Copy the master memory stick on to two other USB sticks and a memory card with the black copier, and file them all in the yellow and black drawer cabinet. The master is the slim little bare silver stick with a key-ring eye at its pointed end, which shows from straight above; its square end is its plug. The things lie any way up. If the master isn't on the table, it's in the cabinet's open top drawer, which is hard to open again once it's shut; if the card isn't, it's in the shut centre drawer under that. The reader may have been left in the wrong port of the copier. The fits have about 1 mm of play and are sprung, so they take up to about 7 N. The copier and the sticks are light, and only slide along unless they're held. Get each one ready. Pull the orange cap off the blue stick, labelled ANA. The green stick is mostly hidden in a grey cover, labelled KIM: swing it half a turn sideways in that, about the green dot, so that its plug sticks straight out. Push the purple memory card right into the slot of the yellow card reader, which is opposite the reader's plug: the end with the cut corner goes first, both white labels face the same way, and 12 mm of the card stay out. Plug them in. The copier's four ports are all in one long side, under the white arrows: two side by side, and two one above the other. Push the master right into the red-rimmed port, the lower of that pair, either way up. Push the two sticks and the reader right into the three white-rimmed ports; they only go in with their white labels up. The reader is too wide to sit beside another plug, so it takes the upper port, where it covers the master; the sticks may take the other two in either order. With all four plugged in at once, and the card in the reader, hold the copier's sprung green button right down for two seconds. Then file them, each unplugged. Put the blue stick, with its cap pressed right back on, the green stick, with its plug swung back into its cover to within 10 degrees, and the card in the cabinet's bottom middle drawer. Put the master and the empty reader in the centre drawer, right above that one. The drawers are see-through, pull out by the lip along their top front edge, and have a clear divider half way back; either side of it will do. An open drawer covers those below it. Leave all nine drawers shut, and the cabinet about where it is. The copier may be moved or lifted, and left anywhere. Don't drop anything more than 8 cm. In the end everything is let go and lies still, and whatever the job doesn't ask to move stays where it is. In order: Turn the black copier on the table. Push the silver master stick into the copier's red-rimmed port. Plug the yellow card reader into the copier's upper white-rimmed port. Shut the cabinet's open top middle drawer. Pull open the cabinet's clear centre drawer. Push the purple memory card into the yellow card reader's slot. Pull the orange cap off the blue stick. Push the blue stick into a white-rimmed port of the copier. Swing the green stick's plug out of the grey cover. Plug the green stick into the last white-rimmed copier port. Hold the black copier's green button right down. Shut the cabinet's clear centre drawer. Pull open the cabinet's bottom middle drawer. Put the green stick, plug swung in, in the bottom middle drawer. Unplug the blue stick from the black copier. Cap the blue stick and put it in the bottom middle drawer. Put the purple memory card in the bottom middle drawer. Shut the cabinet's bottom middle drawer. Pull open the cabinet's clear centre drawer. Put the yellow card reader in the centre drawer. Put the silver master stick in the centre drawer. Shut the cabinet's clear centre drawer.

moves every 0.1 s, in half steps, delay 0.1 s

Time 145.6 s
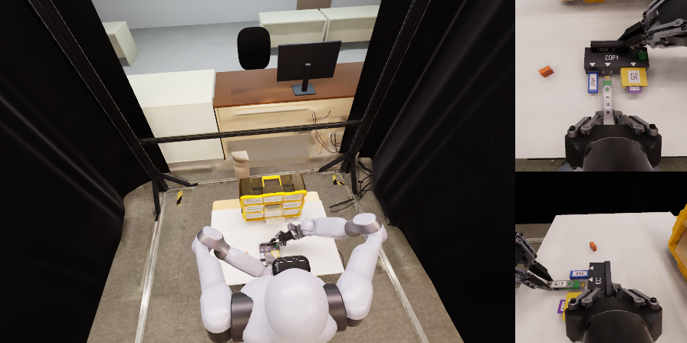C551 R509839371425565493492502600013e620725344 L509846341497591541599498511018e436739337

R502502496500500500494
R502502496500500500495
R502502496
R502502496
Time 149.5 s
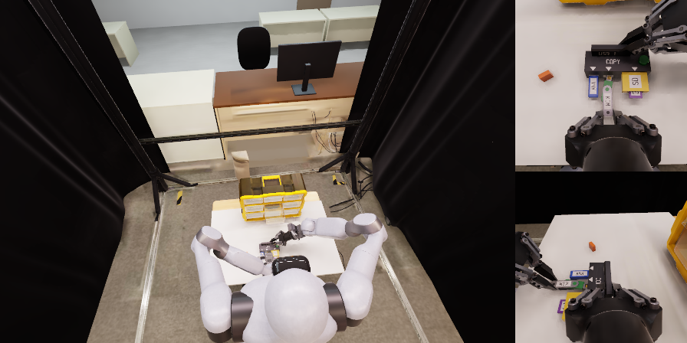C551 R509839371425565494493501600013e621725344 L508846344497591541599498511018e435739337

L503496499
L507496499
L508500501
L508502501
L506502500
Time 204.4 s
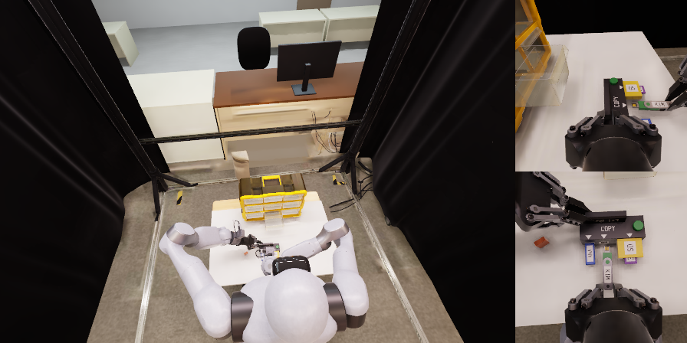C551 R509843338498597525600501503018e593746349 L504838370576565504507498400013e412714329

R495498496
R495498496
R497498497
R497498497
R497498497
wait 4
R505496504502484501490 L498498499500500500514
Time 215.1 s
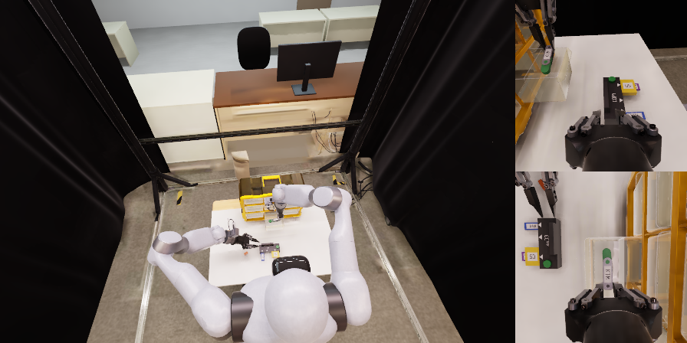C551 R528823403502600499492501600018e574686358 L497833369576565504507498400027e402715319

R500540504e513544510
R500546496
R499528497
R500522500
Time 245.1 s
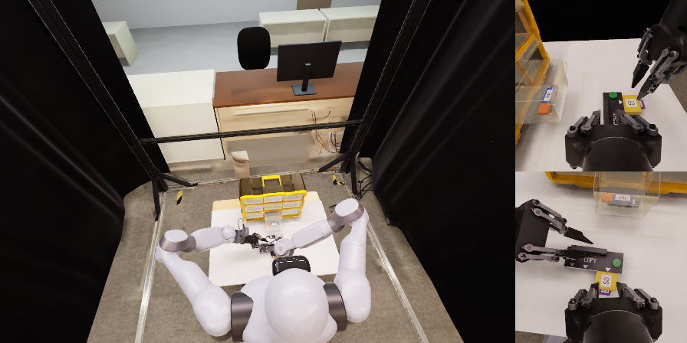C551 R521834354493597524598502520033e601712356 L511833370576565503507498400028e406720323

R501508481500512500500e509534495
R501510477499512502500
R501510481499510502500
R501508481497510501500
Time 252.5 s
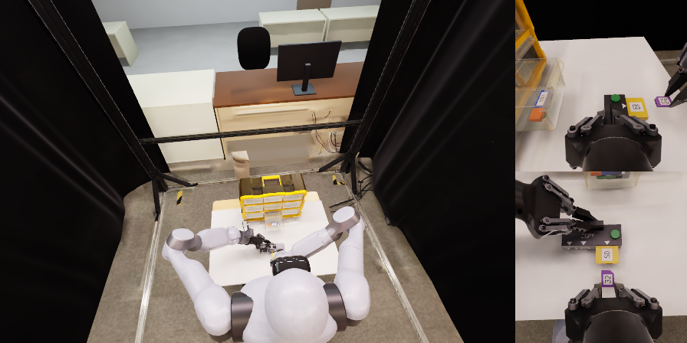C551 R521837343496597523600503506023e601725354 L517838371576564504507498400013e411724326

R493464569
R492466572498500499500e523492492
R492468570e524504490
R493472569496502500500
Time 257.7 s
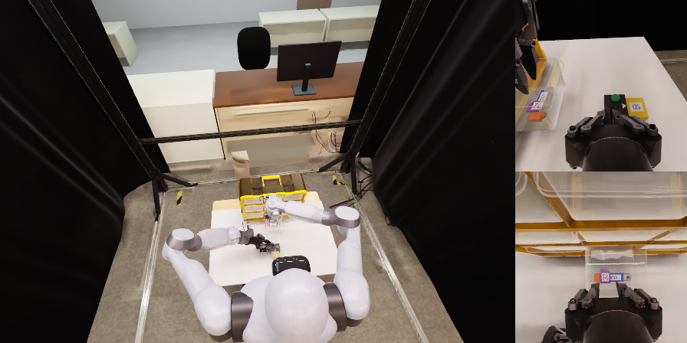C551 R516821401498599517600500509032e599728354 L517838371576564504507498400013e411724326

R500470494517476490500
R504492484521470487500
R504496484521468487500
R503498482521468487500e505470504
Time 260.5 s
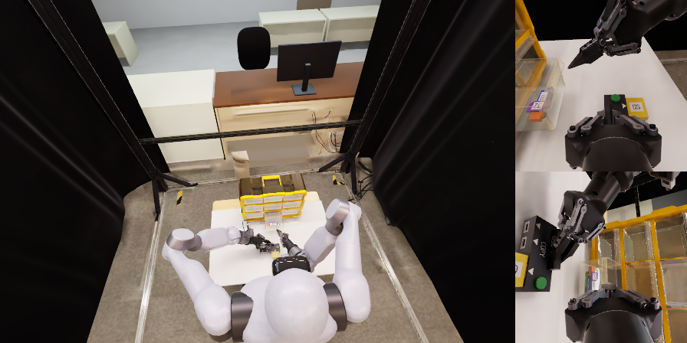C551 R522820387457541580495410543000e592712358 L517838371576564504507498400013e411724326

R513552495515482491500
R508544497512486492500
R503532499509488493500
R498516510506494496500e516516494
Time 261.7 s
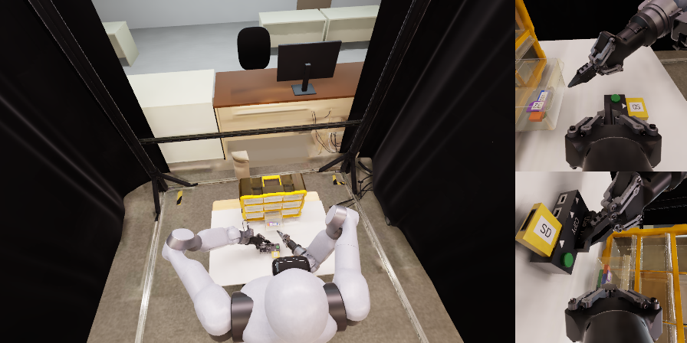C551 R523831392446536576481407530000e594722357 L517838371576564504507498400013e411724326

hold
hold
hold
R496500514
R495500528
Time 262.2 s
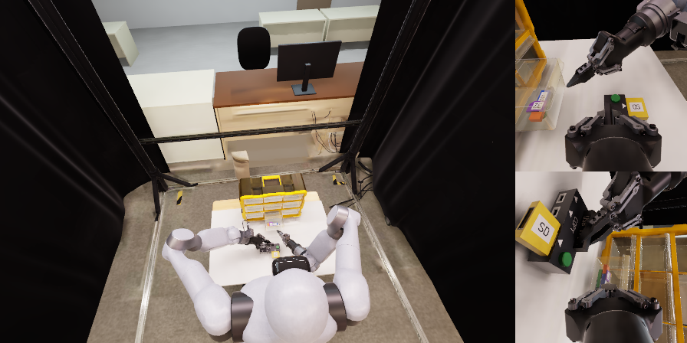C551 R523832392447536577481407530000e595722357 L517838371576564504507498400013e411724326

R493496538502500501500
R491492542
R492494555
R492494572
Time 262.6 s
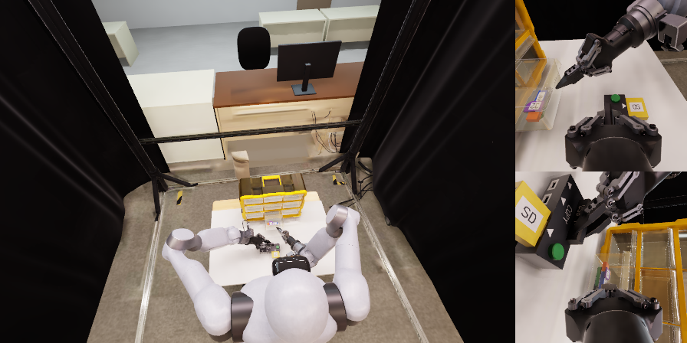C551 R522832400447536576481407531000e594720357 L517838371576564504507498400013e411724326

R491490579e507496499
R493490569e512500496
R497490555
R496496542
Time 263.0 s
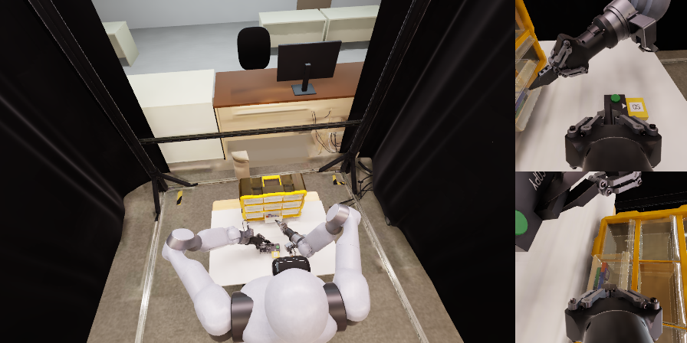C551 R521831412447536577481407530000e594719357 L517838371576564504507498400013e411724326

R494496534
R496494531
R496494524e508504497
R496494520e512506496
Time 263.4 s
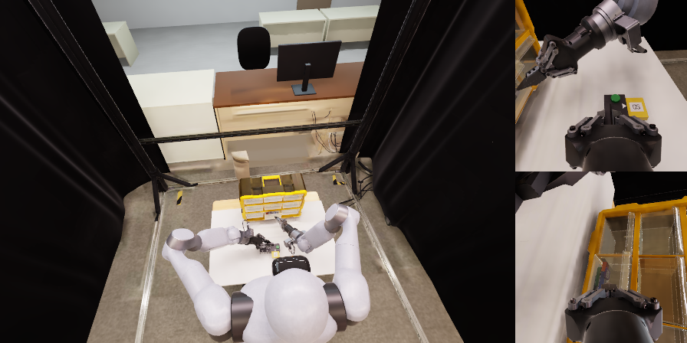C551 R521832417446536576481407530000e593720357 L517838371576564504507498400013e411724326

R499496517
R499498517
R499498513
R497496512
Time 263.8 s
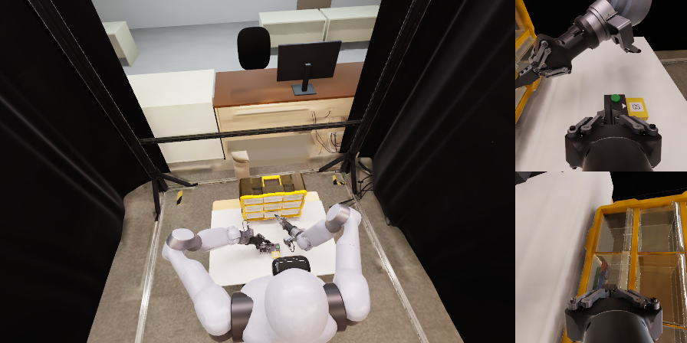C551 R521831420447535577481406530000e595720357 L517838371576564504507498400013e411724326

R495498513
R495498511
R498496506
hold
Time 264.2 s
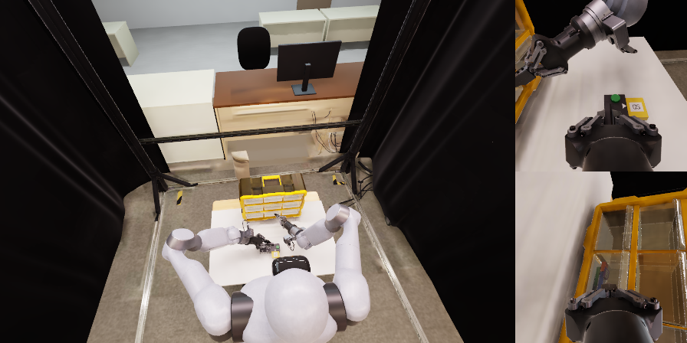C551 R520831422447535577481406530000e594720357 L517838371576564504507498400013e411724326

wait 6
R501498472
R505500441
R505506441
R504490448498500499514
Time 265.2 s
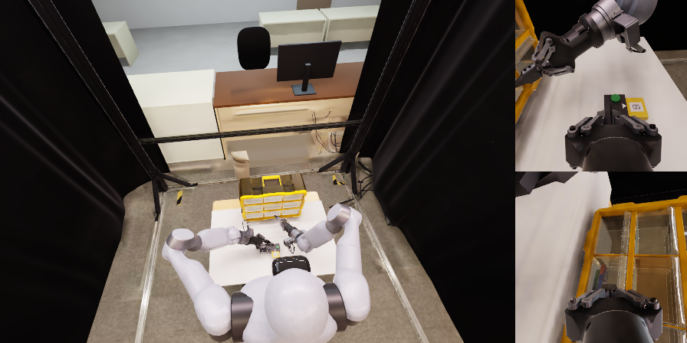C551 R521830415447534577481406529000e597719356 L517838371576564504507498400013e411724326

R506466448501500498507e534478492
R505428463498500499513e545444491
R500396480497500501507
R494376493501500503517
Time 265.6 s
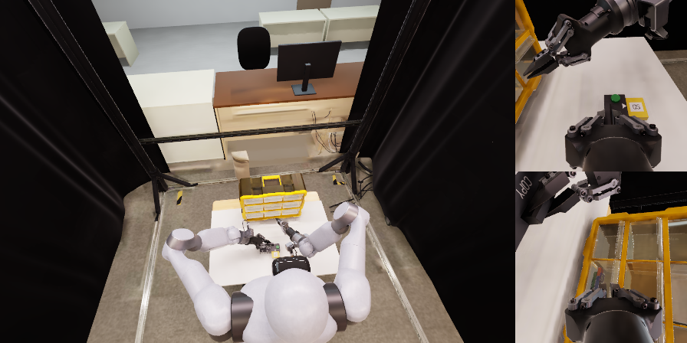C551 R522817409447535578481406529013e603710355 L517838371576564504507498400013e411724326

R498382488499498502513
R500432500498500499510
R499472513
R499498513
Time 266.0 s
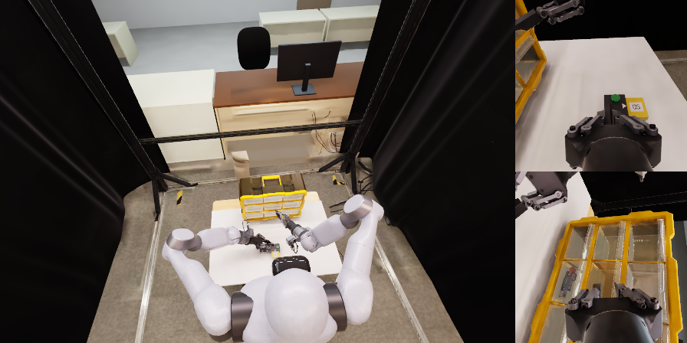C551 R521802409447534577481406529027e607697353 L517838371576564504507498400013e411724326

R500494515
R500496515
R500496515
R499496517
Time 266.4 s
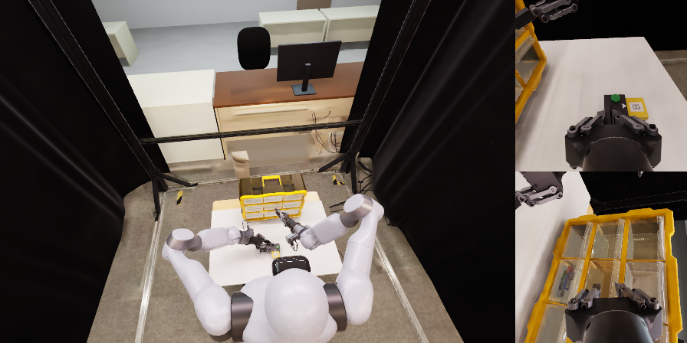C551 R521801412447535577481406529027e607695353 L517838371576564504507498400013e411724326

R499496513
R500498506
hold
hold
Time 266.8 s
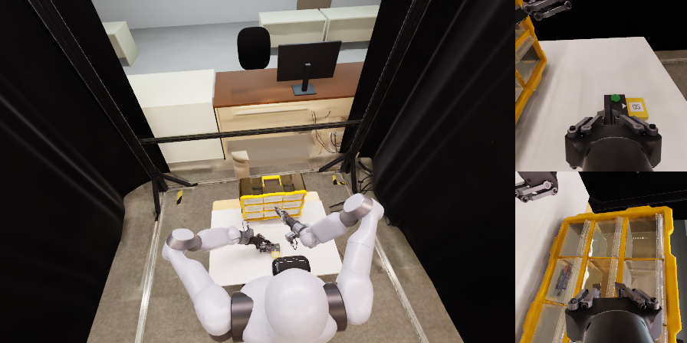C551 R521800413447535577481406529027e606695353 L517838371576564504507498400013e411724326

hold
R500502511
R499502519
R499500517
R499500513
R499500513
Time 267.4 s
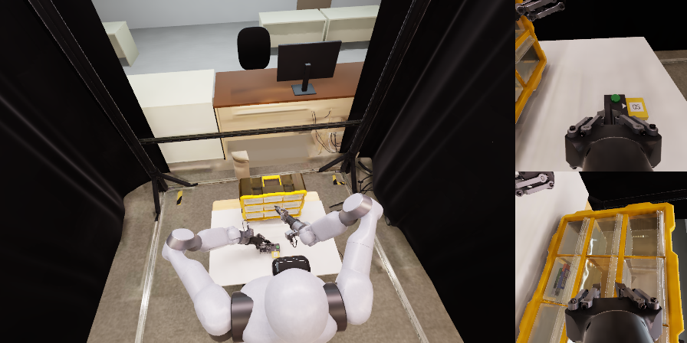C551 R521800416447535577481406529027e605695353 L517838371576564504507498400013e411724326

R498500514
R499500513
R499500513
R499500513
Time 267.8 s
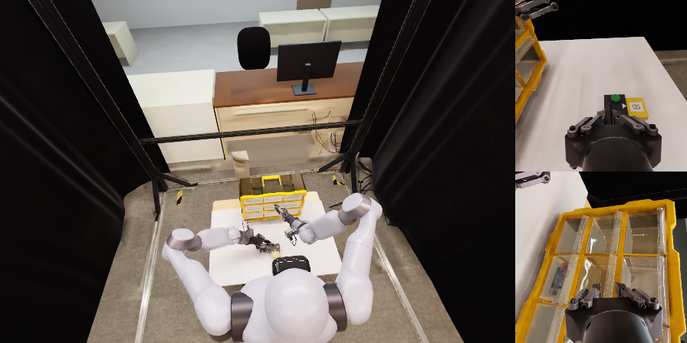C551 R520800419447535577481406529027e605695354 L517838371576564504507498400013e411724326

R501500509500500500489
R500500504500500500489
R500500500500500500492
hold
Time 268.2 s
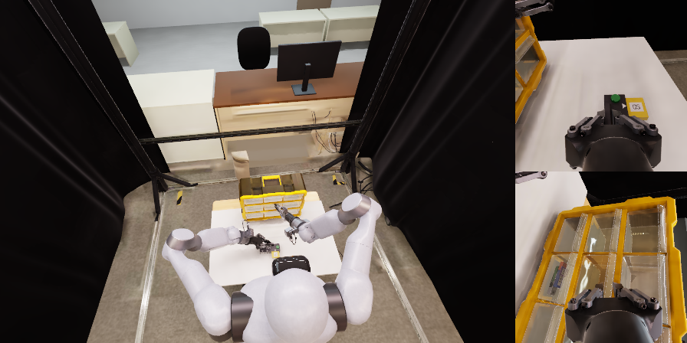C551 R520800420447535577481406529018e605695354 L517838371576564504507498400013e411724326

hold
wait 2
R500500500500498500492
R500500500500498500492
R502500501500500500495
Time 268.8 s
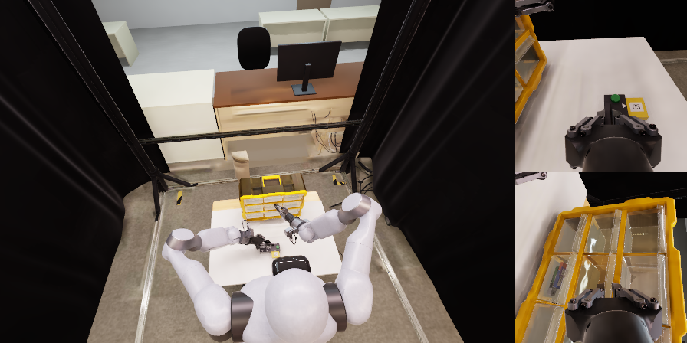C551 R520800420447535577481406529015e605695354 L517838371576564504507498400013e411724326

R502500501500500500495
R502500501500500500495
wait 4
R502500490
R502500479
R505500461
R505500450
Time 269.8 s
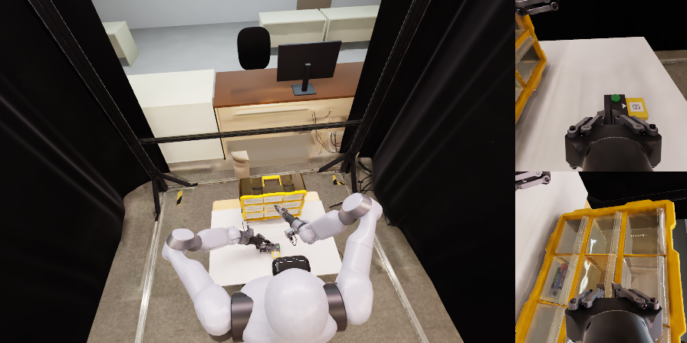C551 R520800417446535577481406529015e605695353 L517838371576564504507498400013e411724326

R506500444
R506502440
R503502462
R503502467
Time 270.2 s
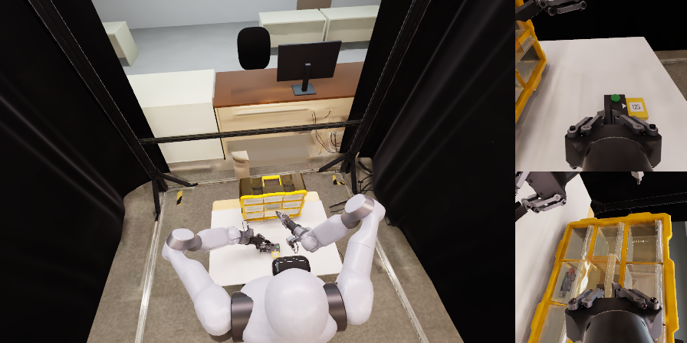C551 R521800407447535577481406529015e608695352 L517838371576564504507498400013e411724326

R503500462
R504502458
R502502475e488494504
R502502479e482492508
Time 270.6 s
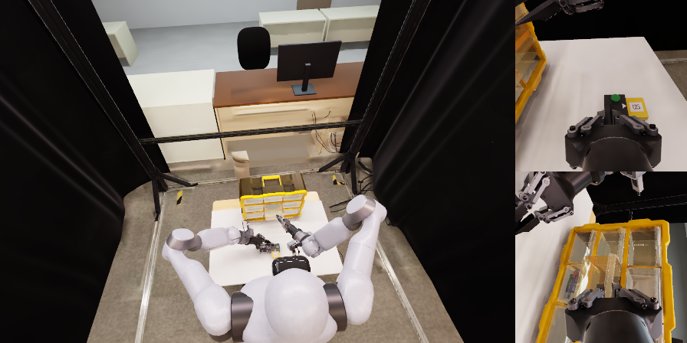C551 R522800401446534577481406529015e609696352 L517838371576564504507498400013e411724326

R502502479
R500502478
R501502481
R501500481e484494506
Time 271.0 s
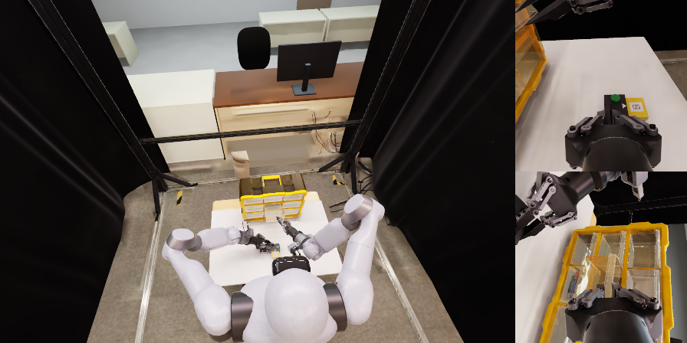C551 R522800398447535577481406529015e607695353 L517838371576564504507498400013e411724326

R501500481e477492508
R501502483
R499502487
R499502493
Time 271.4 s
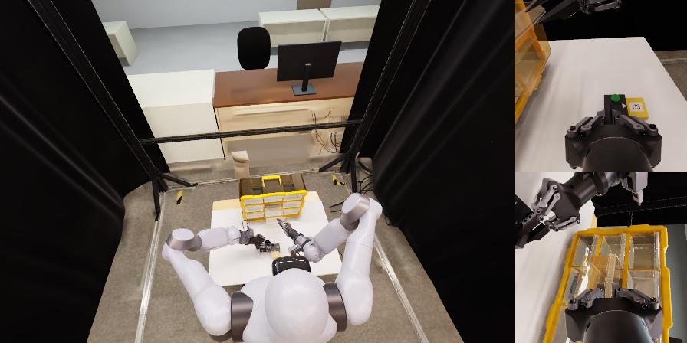C551 R523800395447535577481406529015e604694354 L517838371576564504507498400013e411724326

R500500496e488494504
R500500496e488494504
hold
hold
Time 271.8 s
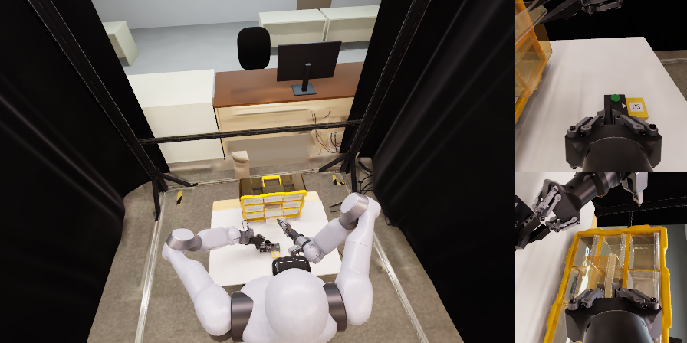C551 R523800394447535577481406529015e603694354 L517838371576564504507498400013e411724326

hold
R499502497500500500517
R498502499500500500517
R498502499498500499513
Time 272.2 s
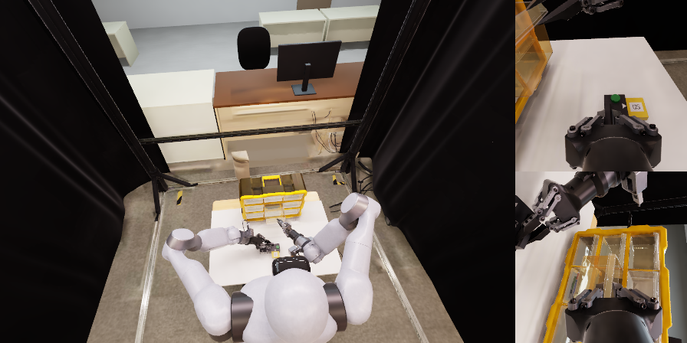C551 R523800394447535577481406529022e603694354 L517838371576564504507498400013e411724326

hold
hold
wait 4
R503500471
R507500440
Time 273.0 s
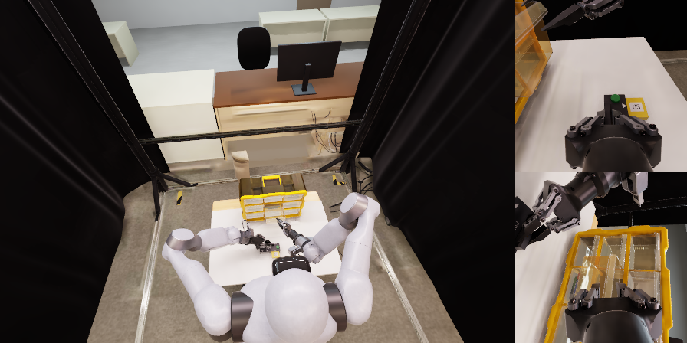C551 R523799393447534577481406529030e604695354 L517838371576564504507498400013e411724326

R507508447
R505510463491510505500
R503508471487518510500e496526505
R496508468481524514507e493530506
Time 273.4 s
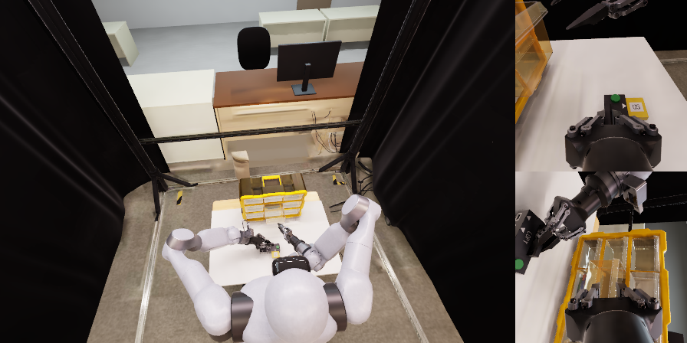C551 R524801385450536579484407533030e605698354 L517838371576564504507498400013e411724326

R491508475480526516507
R492508477480526516508
R496508479480528516505
R493506480480528516507e497532501
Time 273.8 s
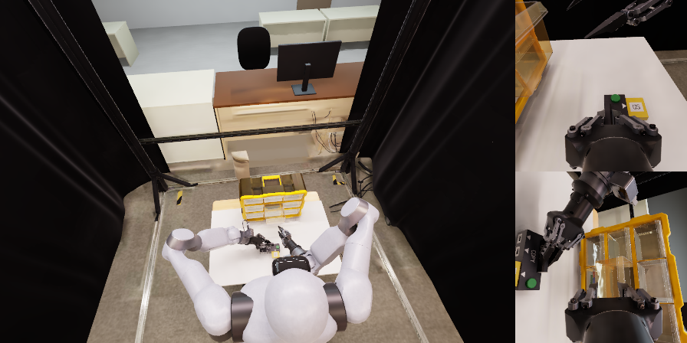C551 R524803380463544582504412548039e606706354 L517838371576564504507498400013e411724326

R493508480480528518505e490526504
R489506480480526518507
R491508479480526516500
R493508480480528516506
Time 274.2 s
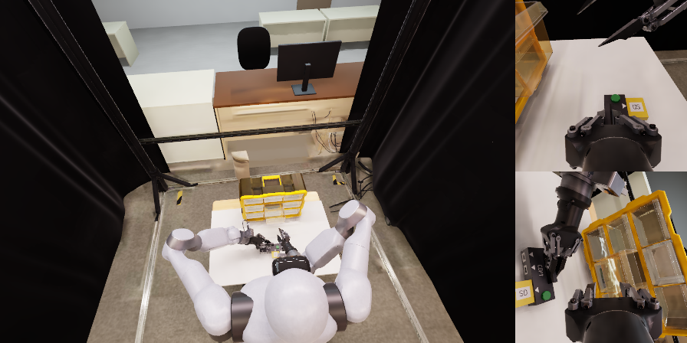C551 R524805377475552582524422557047e605712354 L517838371576564504507498400013e411724326

R495512481480528516500e486524503
R494514482480528518507e482518506
R492514482480528516505
R494516484480528516507
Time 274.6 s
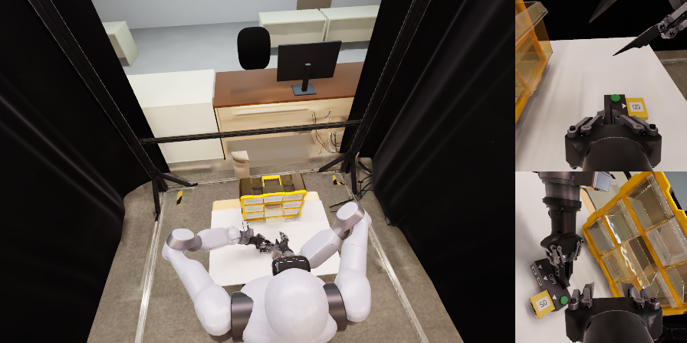C551 R524808373484561578542433561053e604717354 L517838371576564504507498400013e411724326

R493518486480528516505
R497520486480528516500
R495522485482528516500
R497524486481530514500e485512505
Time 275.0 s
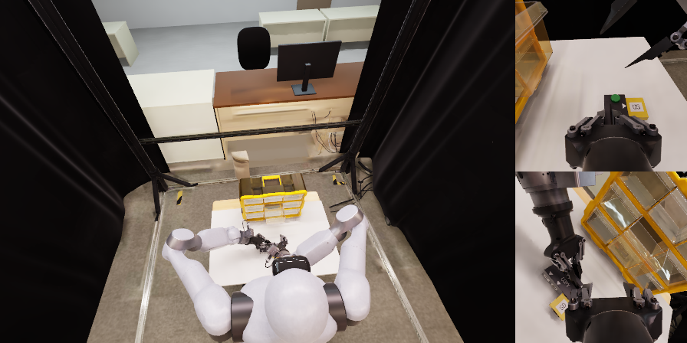C551 R523812369492570571561448559059e603722354 L517838371576564504507498400013e411724326

R497526486481530514500e482504506
R493524491483528515500
R496530488480528516500
R497532486480530516500
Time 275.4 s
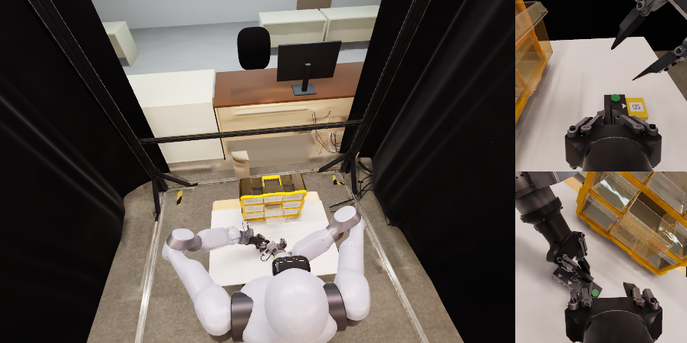C551 R522818365498581559579465550059e601725354 L517838371576564504507498400013e411724326

R499534487481530514500e495500502
R497536486480528516500e494492504
R499532491483528515500
R502534490481530514500
